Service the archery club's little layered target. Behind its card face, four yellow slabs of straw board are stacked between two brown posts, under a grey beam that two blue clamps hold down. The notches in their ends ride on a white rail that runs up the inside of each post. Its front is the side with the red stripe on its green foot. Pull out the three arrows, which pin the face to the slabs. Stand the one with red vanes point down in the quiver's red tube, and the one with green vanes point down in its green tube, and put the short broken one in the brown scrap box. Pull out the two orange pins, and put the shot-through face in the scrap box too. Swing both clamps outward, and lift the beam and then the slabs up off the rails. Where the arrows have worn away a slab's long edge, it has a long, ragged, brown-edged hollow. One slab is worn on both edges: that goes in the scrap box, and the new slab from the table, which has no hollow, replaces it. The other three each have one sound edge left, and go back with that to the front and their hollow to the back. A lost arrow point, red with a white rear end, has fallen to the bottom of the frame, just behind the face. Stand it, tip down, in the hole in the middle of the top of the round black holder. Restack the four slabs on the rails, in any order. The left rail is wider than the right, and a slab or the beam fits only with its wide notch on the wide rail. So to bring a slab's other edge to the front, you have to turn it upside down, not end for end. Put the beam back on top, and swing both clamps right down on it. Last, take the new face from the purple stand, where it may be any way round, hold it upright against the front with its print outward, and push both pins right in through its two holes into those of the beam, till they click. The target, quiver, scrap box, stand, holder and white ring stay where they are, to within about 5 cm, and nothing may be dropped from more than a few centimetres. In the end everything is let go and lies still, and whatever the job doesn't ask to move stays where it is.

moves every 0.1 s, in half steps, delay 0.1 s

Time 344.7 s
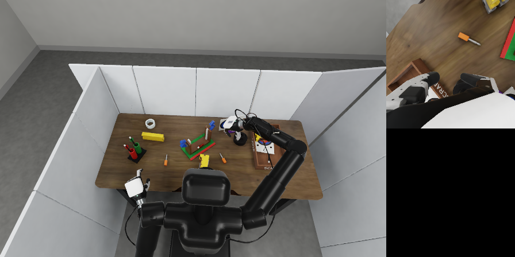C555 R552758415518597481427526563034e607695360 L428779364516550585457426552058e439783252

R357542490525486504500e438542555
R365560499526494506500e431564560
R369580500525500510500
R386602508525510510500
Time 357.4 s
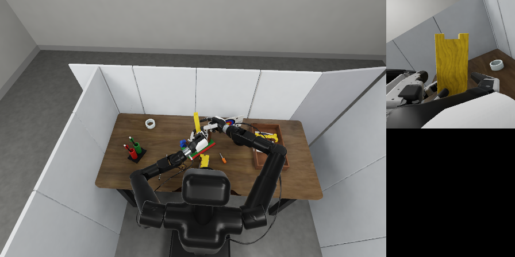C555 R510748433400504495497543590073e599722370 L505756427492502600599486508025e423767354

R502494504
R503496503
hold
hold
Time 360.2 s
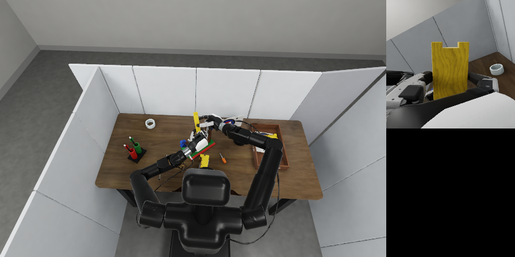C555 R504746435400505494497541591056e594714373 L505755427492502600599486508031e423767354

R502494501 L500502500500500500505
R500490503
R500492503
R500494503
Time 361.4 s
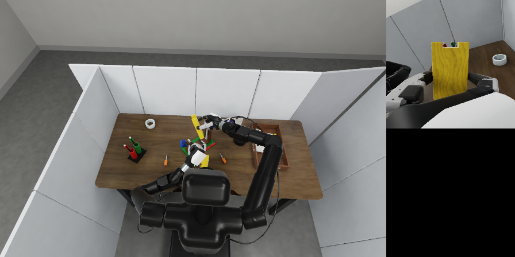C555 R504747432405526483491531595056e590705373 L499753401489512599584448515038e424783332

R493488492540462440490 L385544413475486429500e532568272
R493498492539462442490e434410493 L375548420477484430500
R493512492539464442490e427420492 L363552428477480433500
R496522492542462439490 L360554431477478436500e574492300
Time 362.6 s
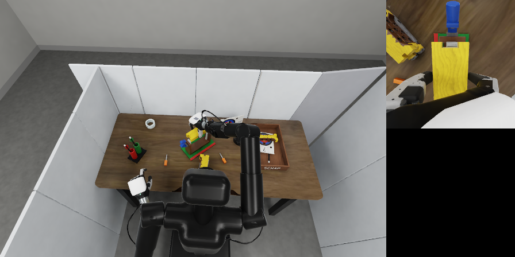C555 R501763427492599492438501578056e556681373 L430779365517550585457426552039e438784253

R508520506 Le535508498
R508510506
R506506505
R508504506
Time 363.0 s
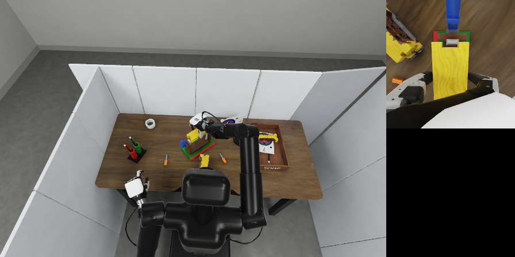C555 R502765428493599493438501579056e556682373 L428779364516549586456426551039e441784252

R506502505
R503500503
hold
hold
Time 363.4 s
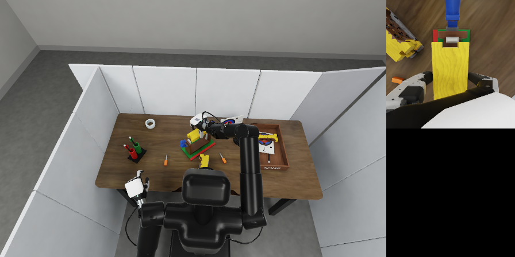C555 R502766428493600493439501579056e556683373 L428779364516550585456426551039e441784252

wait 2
R497504497
R493508497500500503490
R491508495
R492512494
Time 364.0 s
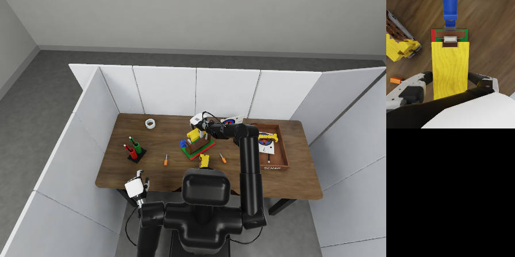C555 R502765429492600494439499580056e555683373 L428779364516550585456426551039e441784252

R497516495e484502500
R497514495e483500499
R497514495
R498514496
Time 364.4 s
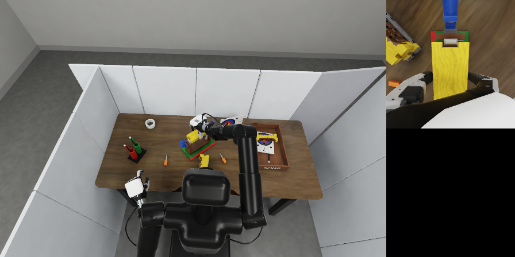C555 R501768428491599494440500580056e554684374 L428779364516550585456426551039e441784252

R498514499
R498514499
R498516499
R497514497
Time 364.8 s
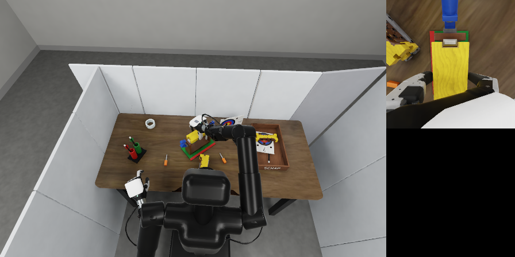C555 R501770428491599494439499580056e553685374 L428779364516550585456426551039e441784252

R498510496
R500504497
hold
hold
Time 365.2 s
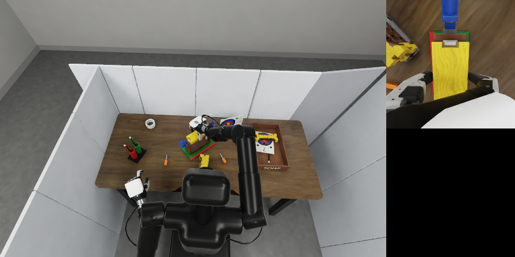C555 R501771428491599494439499580056e553686375 L428779364516550585456426551039e441784252

R501516498
R503530497
R501544496
R500548497
R500550497
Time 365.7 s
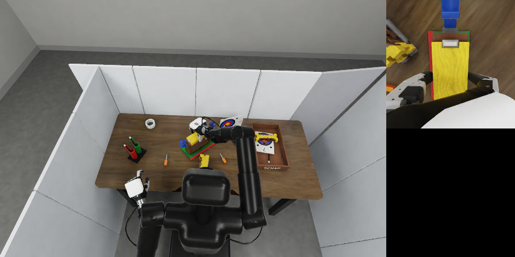C555 R501776428491599494439499579056e552690376 L428779364516550585456426551039e441784252

R500552497
R500552497
R500552497
R501550496
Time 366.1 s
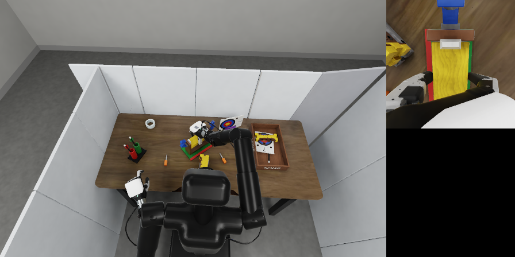C555 R501786428491599494439499579056e551698378 L428779364516550585456426551039e441784252

R501550498
R501550498
R501550498
R498542499
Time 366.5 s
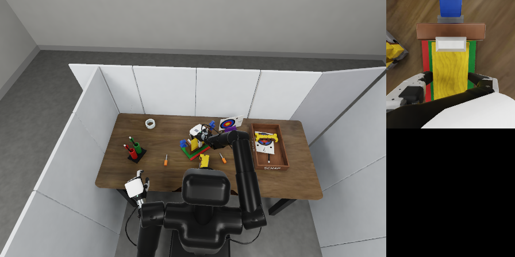C555 R501794428491599494439499579056e551704380 L428779364516550585456426551039e441784252

R497536500
R497520500
R497508500
hold
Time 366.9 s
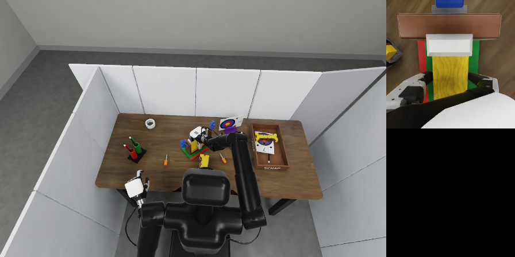C555 R501799428491599494439500580056e550709380 L428779364516550585456426551039e441784252

hold
R499502502500500500528
R500502500500500500528
R500502500500500500521
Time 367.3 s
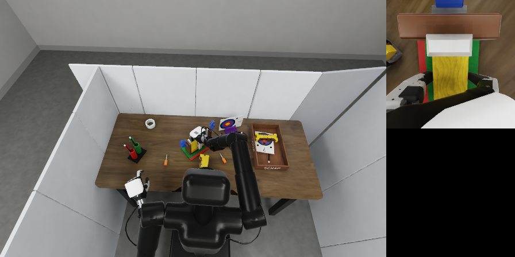C555 R501799428491599494439499580062e550709380 L428779364516550585456426551039e441784252

R500502497498500499506
hold
hold
hold
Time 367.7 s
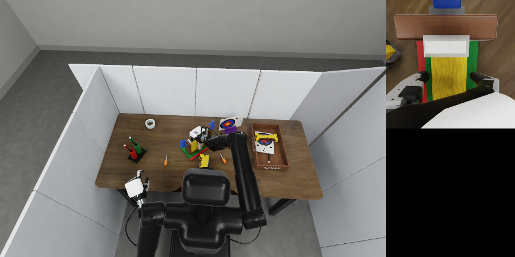C555 R500799428491599494439499580070e550708380 L428779364516550585456426551039e441784252

R500452500
R501406498
R497370503
R500358510
R499360504504494501500
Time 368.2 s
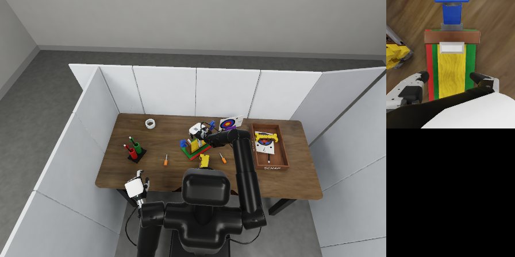C555 R500785428492599493439501580070e551697378 L428779364516550585456426551039e441784252

R499364494504486501500
R513392449507468498500
R525420405508452496500e575422458
R533466370504452498496e582446466
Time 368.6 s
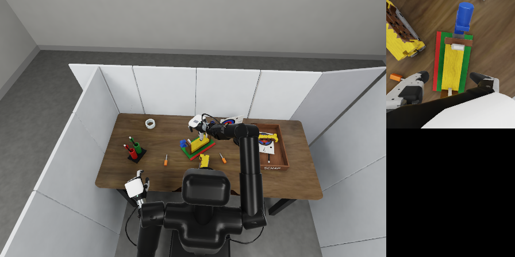C555 R501763422495600496427499568070e557679371 L428779364516550585456426551039e441784252

R535494361502460501500
R537522358501462498500
R539536359501462496500
R533562380503456497500e540534514
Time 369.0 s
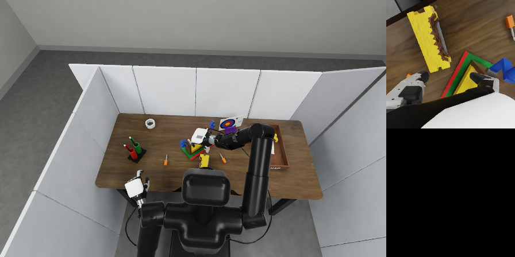C555 R508764393498600498408498539070e569675368 L428779364516550585456426551039e441784252

R529586397502452494500e536568534
R519578441497474497500
R512558476493494499500
R505540497
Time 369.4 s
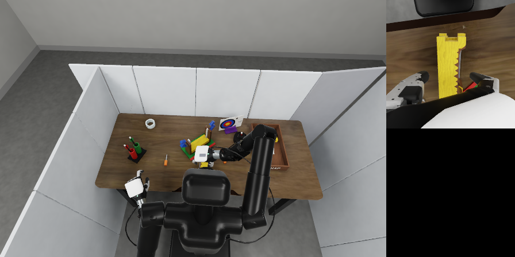C555 R512776379500600499401500517070e573681371 L428779364516550585456426551039e441784252

R499532502e522544515
R498520499e521534509
R500510497
R503502503
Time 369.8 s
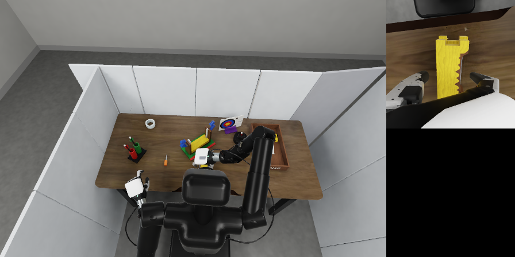C555 R511781379500600499401500516070e575688374 L428779364516550585456426551039e441784252

R502498504
R502498504
R502498504
R503498503
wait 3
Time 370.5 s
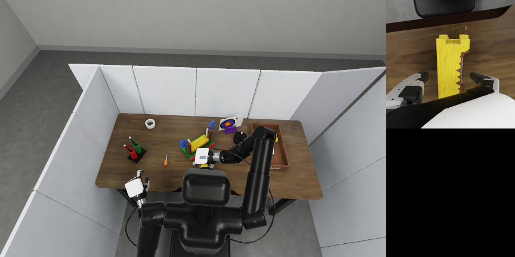C555 R512781379500600499401500517070e575688374 L428779364516550585456426551039e441784252

hold
R502514501
R502528501
R502536501
R501538498e518548512
R497526497e522542508
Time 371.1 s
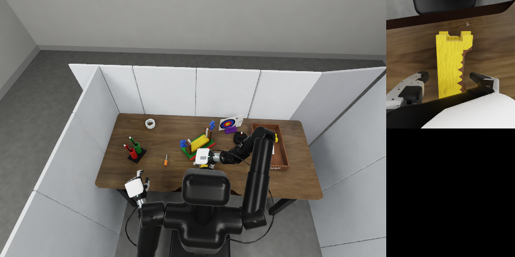C555 R513785380500600500401500517070e576691375 L428779364516550585456426551039e441784252

R498514496
R500504500499502502460
R499500502502500501460
R500500500500500500462
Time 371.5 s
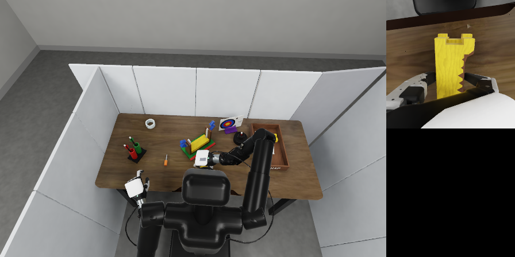C555 R512788380500600499401500517044e578696376 L428779364516550585456426551039e441784252

R498500499500500500463
R498500499500500500463
R500500500500500500463
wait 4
R500474500
R500446500
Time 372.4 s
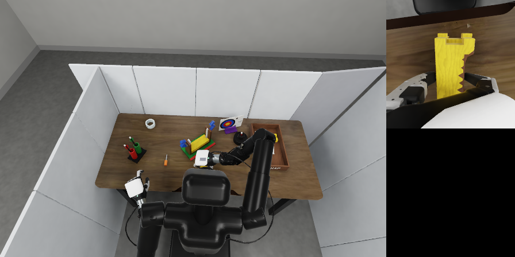C555 R512788380500600499401500517044e578695375 L428779364516550585456426551039e441784252

R495410519499516494490
R488388537500530487490e494402459
R478386572504532488490e477406461
R468392600505534491490
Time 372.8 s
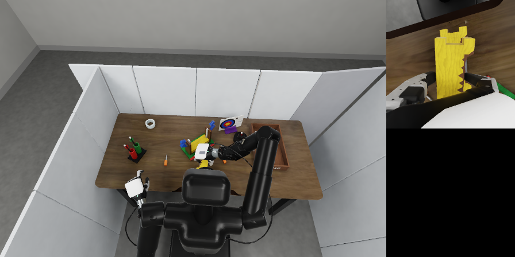C555 R513774383507599493406509532044e578683371 L428779364516550585456426551039e441784252

R469408624508536493490
R466418632511534496490
R466438632510536500490
R466450637512540504490
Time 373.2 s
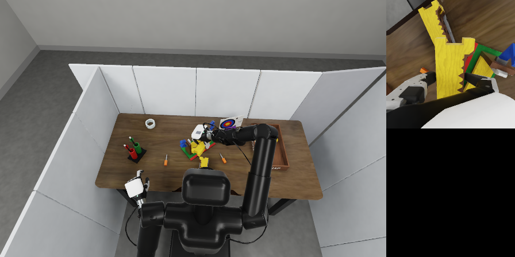C555 R509759406510599492419513557044e571675368 L428779364516550585456426551039e441784252

R472492618514542511490
R476530596516544518490
R487550548508528512490e461538523
R495550509499508504490e466518511
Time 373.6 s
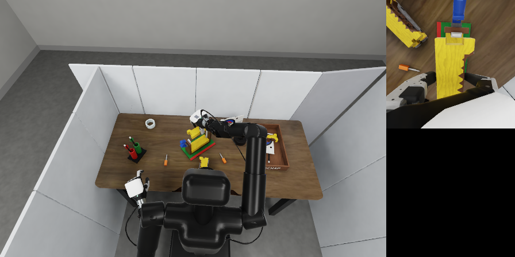C555 R504757428500600500438500579044e563679371 L428779364516550585456426551039e441784252

R497534500
R495524503
R497514503
R497506500e483496499
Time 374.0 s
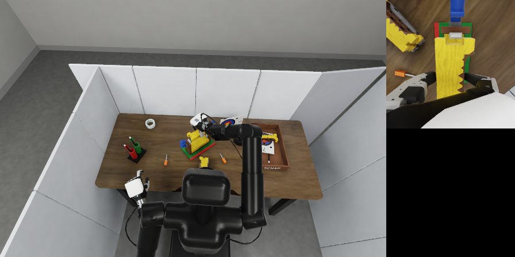C555 R504764427500600499439501579044e559682373 L428779364516550585456426551039e441784252

Re485492496
R497496503
R493492505
R493492505
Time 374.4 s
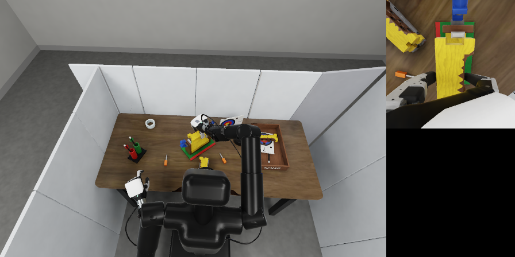C555 R505766427500600498440502580044e558683373 L428779364516550585456426551039e441784252

R495494503
R497496503
hold
hold
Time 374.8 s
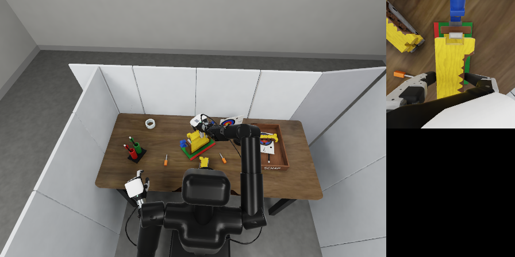C555 R504765428500600499439501579044e557683373 L428779364516550585456426551039e441784252

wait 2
R500506500
R497512500
R497514500e474496497
R500518500e468494495
R504518498
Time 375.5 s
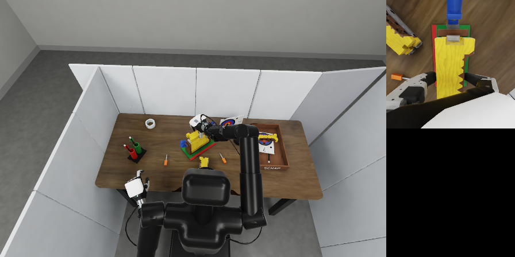C555 R503767427498600499439500579044e555683373 L428779364516550585456426551040e441784252

R503512503
R502514501
R502518501e482504501
R503518500e480502499
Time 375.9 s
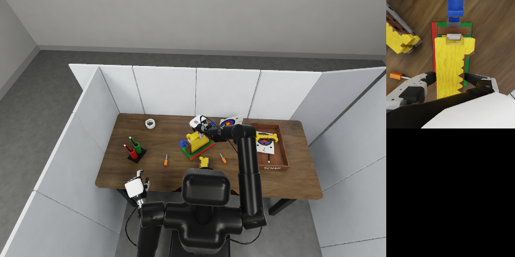C555 R503768428499600500439499579044e552683373 L428779364516550585456426551040e441784252

R505520497
R503516500
R503516500
R503512500
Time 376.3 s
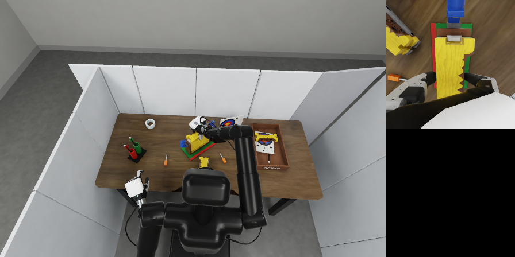C555 R502771428499600500438500579044e550683373 L428779364516550585456426551040e441784252

R503508500
R503506500
R501504498
R501504498
R503504500
R503504500
R503504500
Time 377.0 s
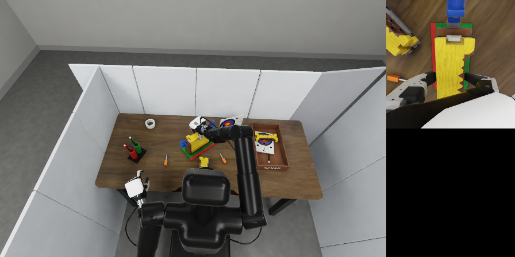C555 R503772428499600500438500579044e550684373 L428779364516550585456426551040e441784252

hold
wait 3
R501516498
R503532497
R503546497
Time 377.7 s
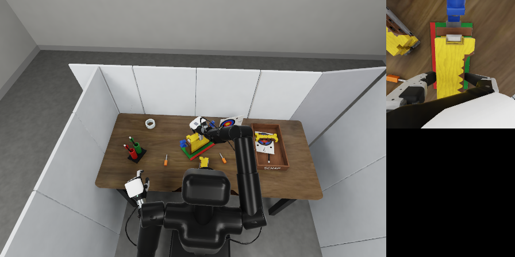C555 R503774428499600500439499579044e550686374 L428779364516550585456426551040e441784252

R501554496
R501556496
R503556497
R501556498
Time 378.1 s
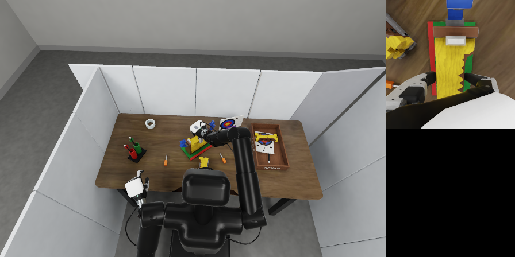C555 R503782428499600500439499579044e549692376 L428779364516550585456426551040e441784252

R501556498
R500548500
R499540502
R499522502
